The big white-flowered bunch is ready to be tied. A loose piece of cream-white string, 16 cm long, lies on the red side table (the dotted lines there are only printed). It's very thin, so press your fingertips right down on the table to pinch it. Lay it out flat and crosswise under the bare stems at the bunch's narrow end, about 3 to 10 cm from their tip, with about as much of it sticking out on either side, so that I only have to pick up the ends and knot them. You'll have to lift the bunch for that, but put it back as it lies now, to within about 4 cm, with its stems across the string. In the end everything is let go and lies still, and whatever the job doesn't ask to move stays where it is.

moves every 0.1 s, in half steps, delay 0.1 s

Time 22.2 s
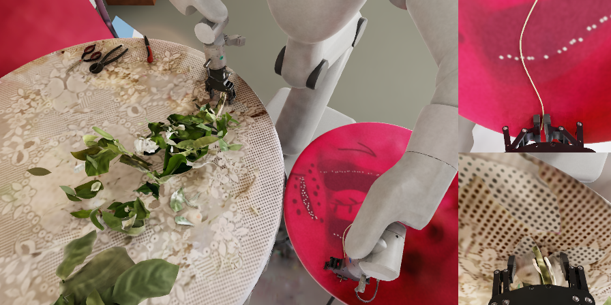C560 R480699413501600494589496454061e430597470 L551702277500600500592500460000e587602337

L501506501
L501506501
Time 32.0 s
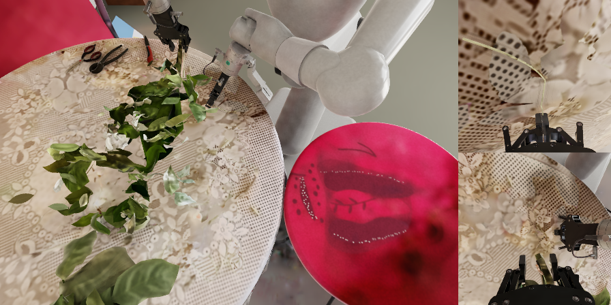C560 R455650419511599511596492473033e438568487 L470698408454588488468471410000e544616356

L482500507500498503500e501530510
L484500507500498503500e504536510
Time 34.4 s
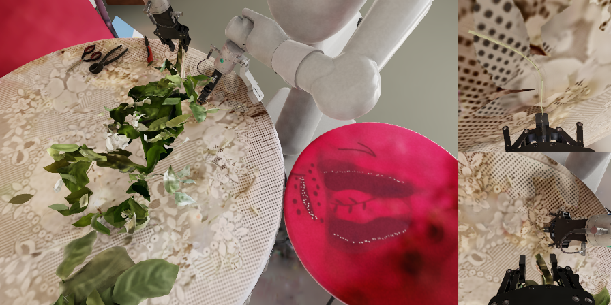C560 R455650419511599511596492473032e438568487 L465697412449586493459468415000e544621358

L508500506496518501500
L508502506496518501500
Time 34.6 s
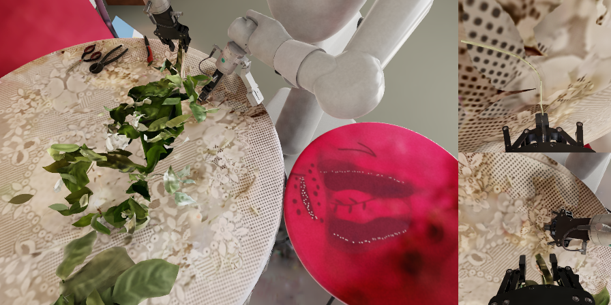C560 R455650419511599511596492473032e438568487 L466697413448585495453466418000e544619357

L507500510496524501500
L507500504496518501500
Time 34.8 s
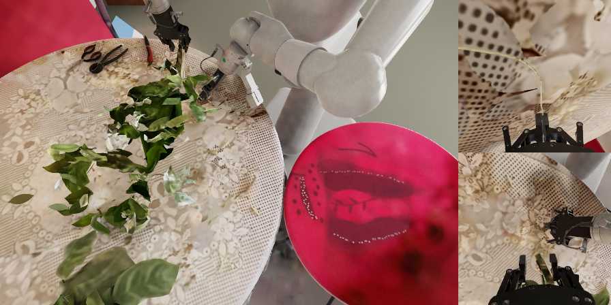C560 R455650419511599511596492473032e438568487 L466698415447585499446465423000e544617356

L504500499497506500500e504500496
Le506508497
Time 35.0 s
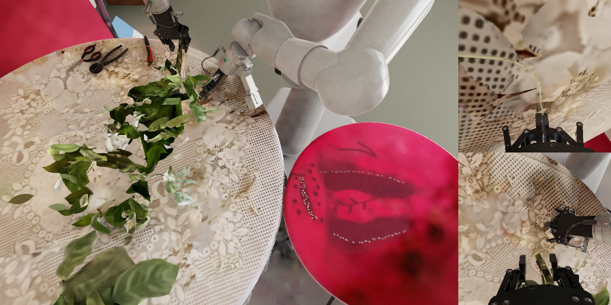C560 R455650419511599511596492473032e438568487 L467697414447585499444464425000e545616356

hold
hold
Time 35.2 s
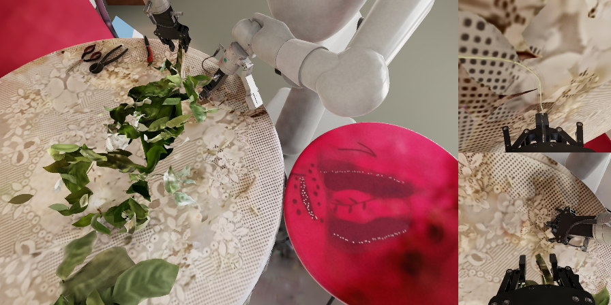C560 R455650419511599511596492473032e438568487 L467697415447585499444464425000e545616356

hold
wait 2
L500500500500500500516
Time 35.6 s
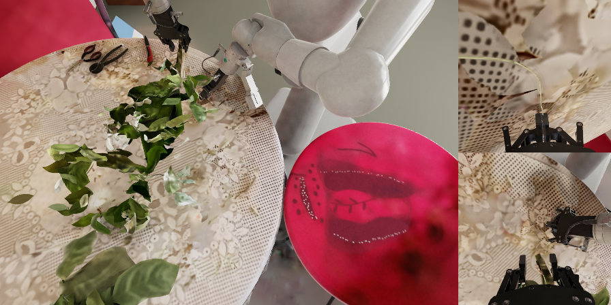C560 R455650419511599511596492473032e438568487 L467698415447585499444464425000e545616355

L500500500500500500516
L503498500500500500513
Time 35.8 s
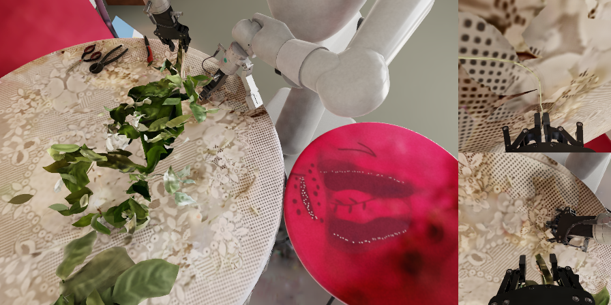C560 R455650419511599511596492473032e438568487 L467698415447585499444464425014e545616355

L503496500
L526482492
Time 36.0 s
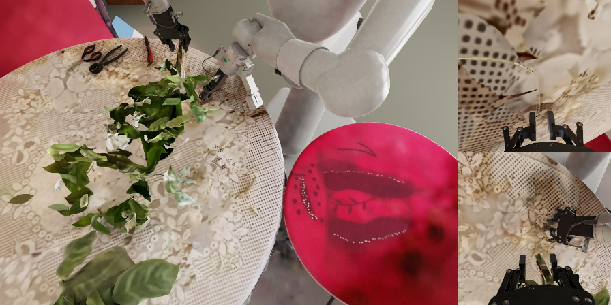C560 R455650419511599511596492473032e438568487 L467697415447585499444464425016e546616355

Re507486499 L550468482500500497500
Re507486499 L548470481
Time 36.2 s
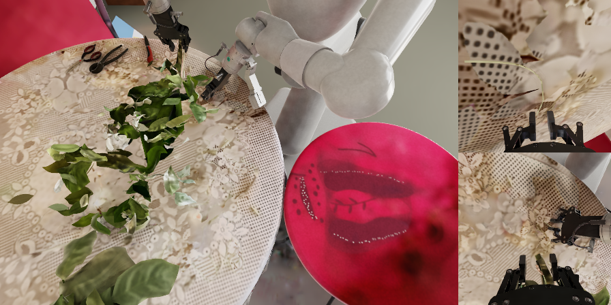C560 R455650419511599511596492473032e438568487 L473695413448585499444465425016e548615352

Re506488497 L548482478500500494500
Re506488497 L560492472502498490500
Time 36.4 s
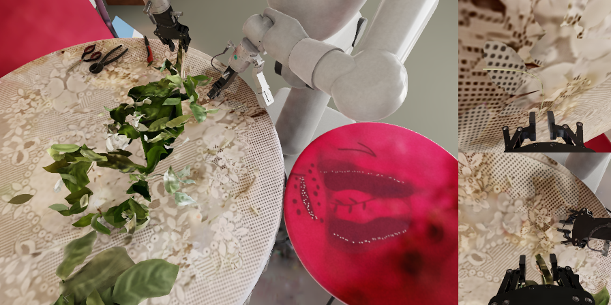C560 R455650419511599511596492473032e438568487 L478693411450586500443466425016e552613349

Re506488497 L563492467502498490500e536458471
Re506488497 L563490467499498490500e533448473
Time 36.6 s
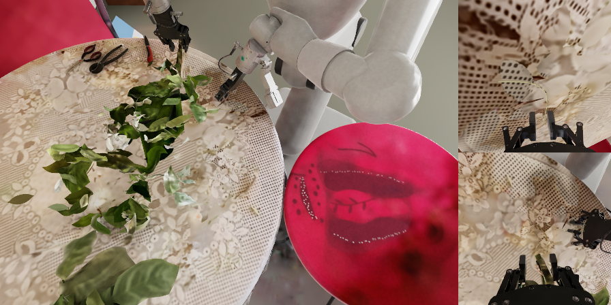C560 R455650419511599511596492473032e438568487 L484692408453588501442470424016e556610346

Re506488497 L563490461497498489500
Re506488497 L563490464500498489500
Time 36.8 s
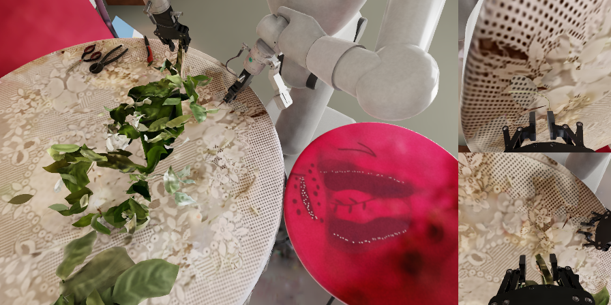C560 R455650419511599511596492473032e438568487 L491691405457590500442472424016e560606344

R504506499e504490499 L561488462500498489514
R511510497499502501490e503492497 L561486462500498486514e537438486
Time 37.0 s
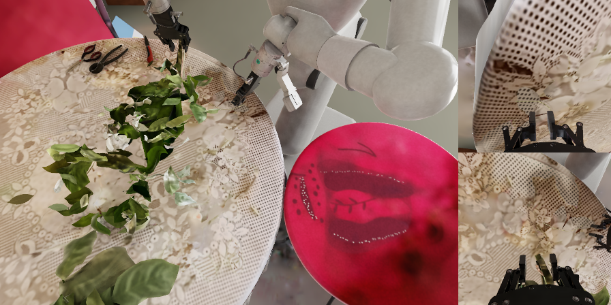C560 R455651418512599511596492473032e439567487 L497690401461592500441474423021e565602342

R514510500 L560484461499496484509e534430489
R523518497499506501490 L554478452497496486500
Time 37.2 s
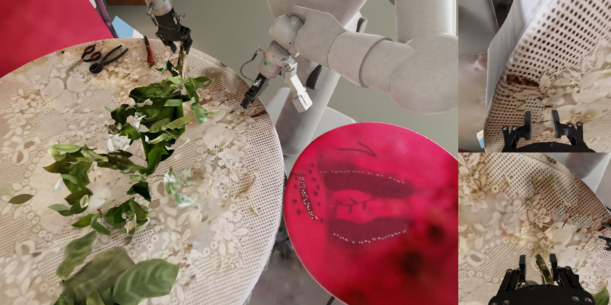C560 R456652418510599511596493472032e439567487 L504688397466594499441478422029e569596340

R534528495497508500490 L556476457499498484500
R535532496497506500490 L554476455499496484500e540434500
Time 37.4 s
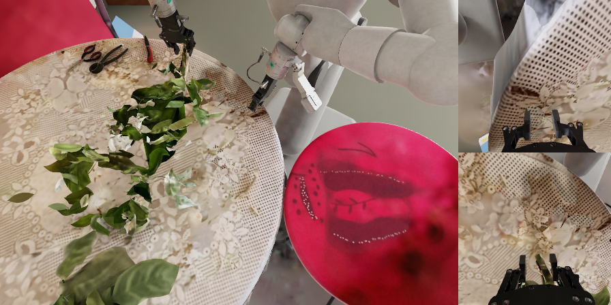C560 R459654417510599509595493469032e438568486 L510686393472596499440482422029e574591339

R540540495496508501490 L553474457499496484500e537426506
R547546493496508501490 L551472452496498484500
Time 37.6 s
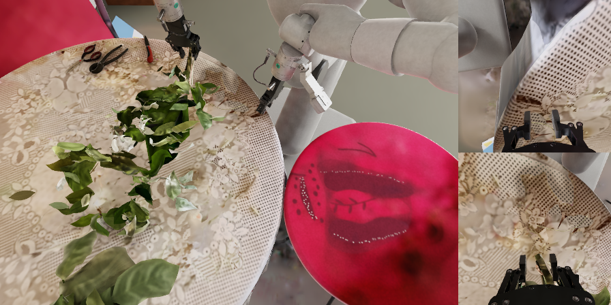C560 R463658416509599507594494466032e438569485 L516684389478598500440486421029e578585340

R550550493497508500490 L553474454497496483500
R547554493496508501490e485530470 L529484472499496490500e518450513
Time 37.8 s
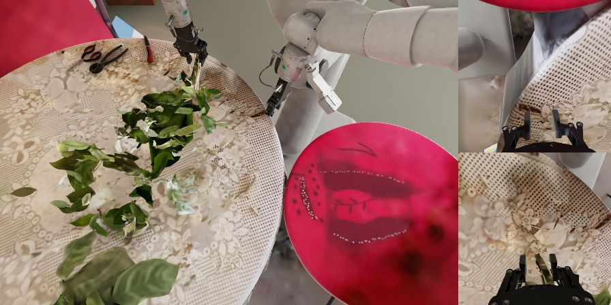C560 R467663415509600504593493463032e436571483 L522681385485599499440490421029e582579340

R545558495497508503490e483536469 L506494489e494452517
R547562496499508501490 L501498496
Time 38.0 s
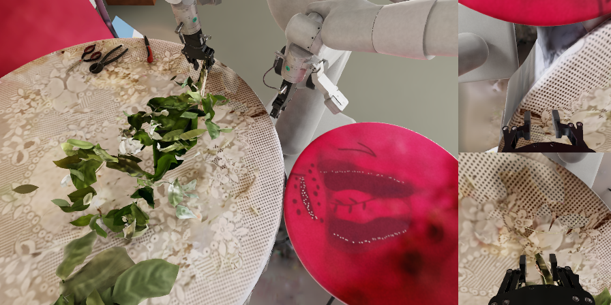C560 R471669414507600502591494460032e435573479 L522680383485599498441490420029e583576341

R533542499
R528544500499502501490 Le490472513
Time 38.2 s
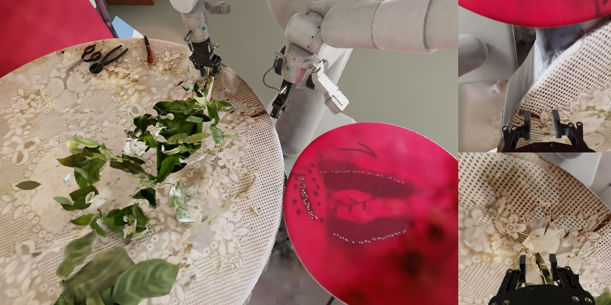C560 R475674414506600502591495458031e434575476 L522680383485599498441490420029e582573342

R528558495494504503490 Le487466515
R531564500497504503490e488546465 L501500496
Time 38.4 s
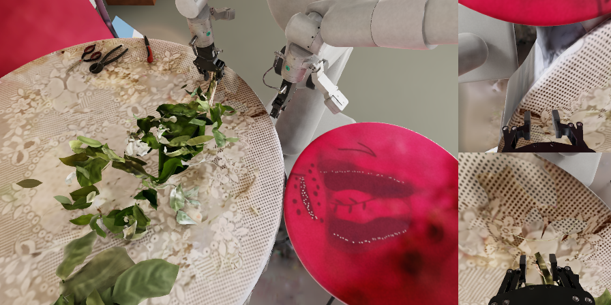C560 R477679412504600498590495456031e434578473 L522680383485599498441490420029e581572343

R527568505499502501490e488554467
R525574506497502500490
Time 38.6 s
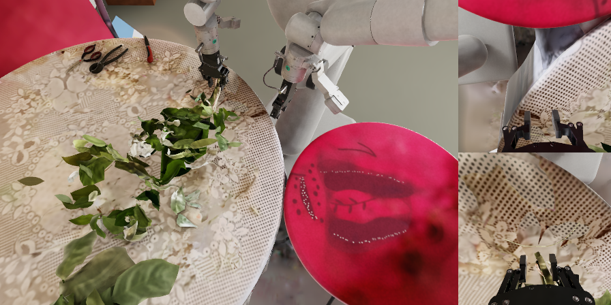C560 R479686411503600496589496455031e433582469 L522680383486599498441490420029e581571343

R518546507 Le491478511
R510536510501500501490 Le490476513
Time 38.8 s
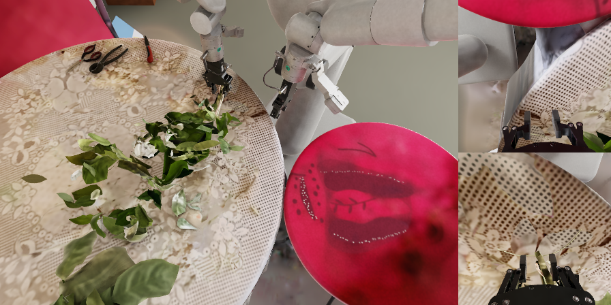C560 R480691412503600495589496455031e432585467 L522681384485599499441490420029e580570344

R504542504
R504538507499500501490e493542499
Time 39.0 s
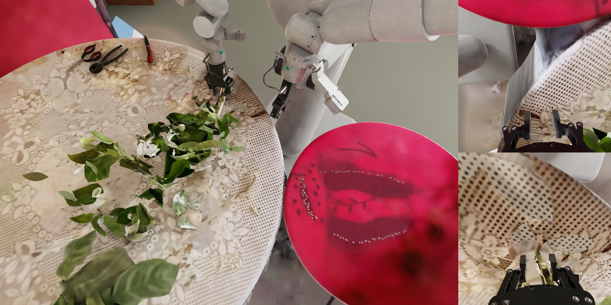C560 R481695411501600494589496455031e432588466 L522680383486599498440490420029e580569345

R503526506e493540507
R506516506501502499524
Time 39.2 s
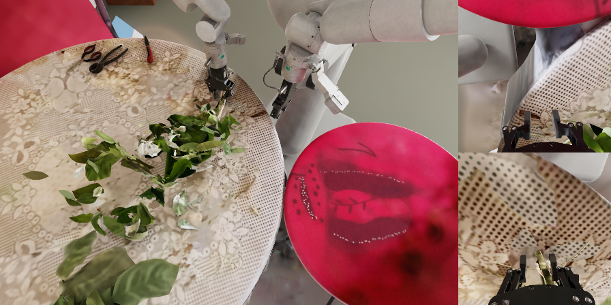C560 R481697412501600493589496456031e431591465 L522680383486599498441490420029e580569345

R503510506501502499524
R501502504500502500520
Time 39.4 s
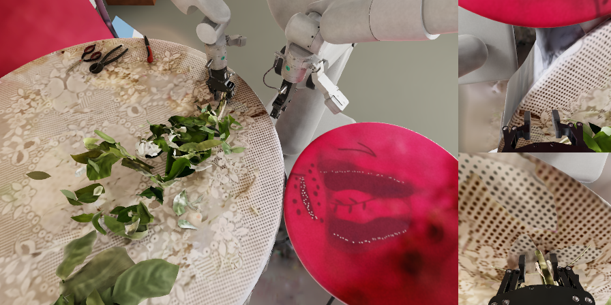C560 R481698412501600494589496455049e431592466 L522680383486599498441490420029e580568345

R500500503500500500505
R500470503
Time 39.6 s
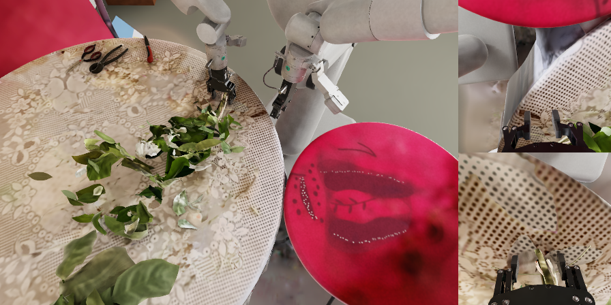C560 R481698412501600494589497455053e431592466 L522680383486599498441490420029e580568345

R499440501
R496448493
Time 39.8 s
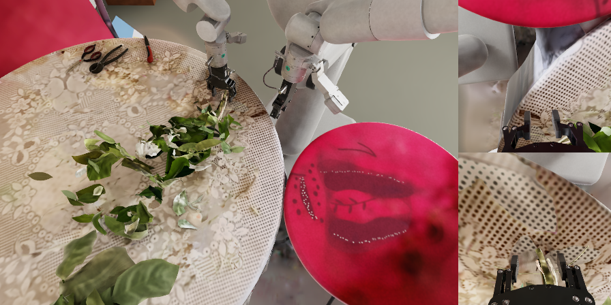C560 R481693413501600495589497455053e431590468 L522680383486599498441490420029e579568345

R490448493497502500517
R487440498500502500517
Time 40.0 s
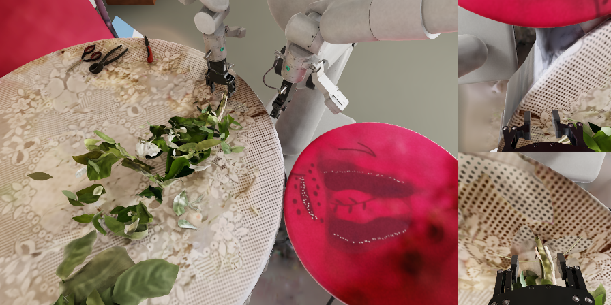C560 R481688413502600496589496455059e431587470 L522680383486599498441490420029e579568345

R483438494496500501511
R489464494
